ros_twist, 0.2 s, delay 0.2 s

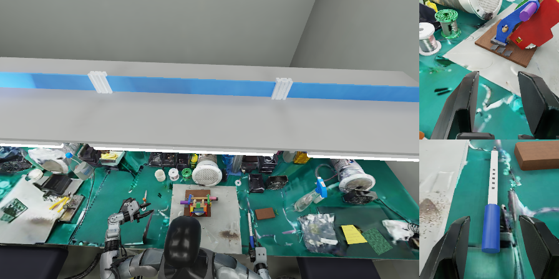R 121 -316 49, 89 8 -45, 9 -100 0, 42. L 233 252 155, 54 -76 -37, -81 -59 2, 35. Camera -48 -66 1090, 64 3 -76, 7 -100 2

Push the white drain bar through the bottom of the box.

right_twist: {linear: {x: 0.000, y: 0.003, z: 0.001}, angular: {x: 0.01, y: -0.02, z: 0.02}}
right_gripper: {position: 0.042}
left_twist: {linear: {x: 0.000, y: 0.000, z: 0.000}, angular: {x: 0.00, y: 0.00, z: 0.00}}
left_gripper: {position: 0.036}
